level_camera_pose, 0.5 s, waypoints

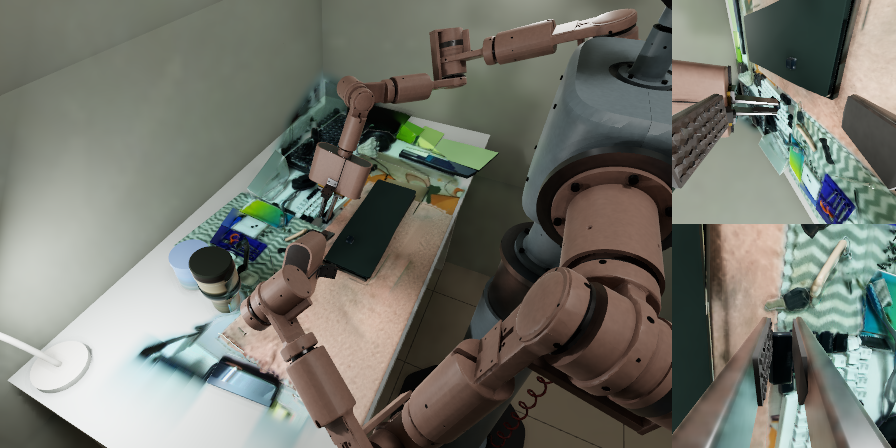R -30 764 841, -28 94 -19, -88 -17 45, 13. L -29 705 645, 29 47 83, -24 88 -42, 82. Camera 822, 0 69 72, 100 0 0
R493691460472594481412483545013 L493676411529547583476588458082

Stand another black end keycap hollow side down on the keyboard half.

R500683457470594481412481544010 L493676411529548583476588458082
